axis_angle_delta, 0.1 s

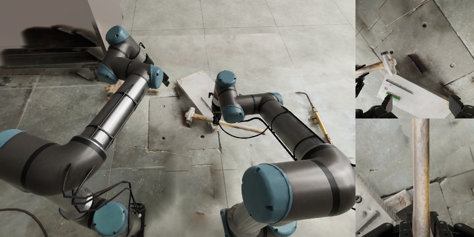R 451 -127 158, 0 0 -100, -96 28 0, 30. L 560 137 327, 10 -42 -90, 57 77 -30, 87. Camera -110 43 1075, 53 2 -84, 0 -100 -2

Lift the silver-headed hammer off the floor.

right position: -2.9 7.1 0.7; rotation: 0.00 0.07 1.00 6.0; gripper: 0.0
left position: 0.0 0.0 0.0
